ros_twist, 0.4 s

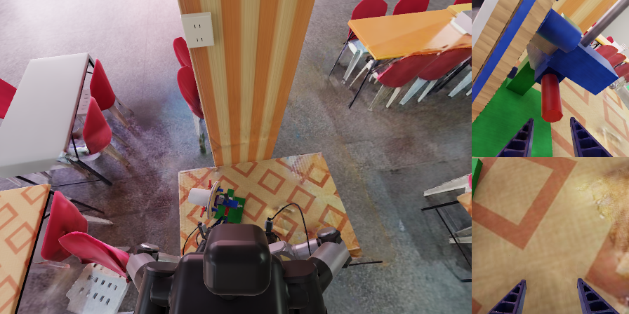R 260 -162 41, 65 7 -76, -8 -98 -16, 47. L 306 58 114, 90 -41 -15, -22 -72 66, 35. Camera 37 -32 1314, 48 2 -88, 0 -100 -2

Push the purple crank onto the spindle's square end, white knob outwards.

right_twist: {linear: {x: -0.051, y: 0.014, z: -0.009}, angular: {x: -0.10, y: -0.06, z: 0.34}}
right_gripper: {position: 0.048}
left_twist: {linear: {x: 0.000, y: 0.000, z: 0.000}, angular: {x: 0.00, y: 0.00, z: 0.00}}
left_gripper: {position: 0.036}
